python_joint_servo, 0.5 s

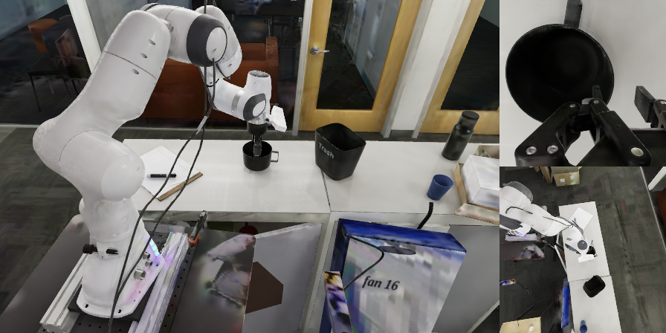R joints -26 48 2 -104 1 152 -128, 588 -252 111, 3 2 -100, -98 -18 -3, 40. Camera -440 -385 912, 76 12 -64, 15 -99 0
arm.servo_j([-0.449, 0.830, 0.040, -1.811, 0.025, 2.654, -2.228])
arm.gripper.move(0.040)

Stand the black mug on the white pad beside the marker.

arm.servo_j([-0.437, 0.911, 0.029, -1.761, 0.029, 2.705, -2.203])
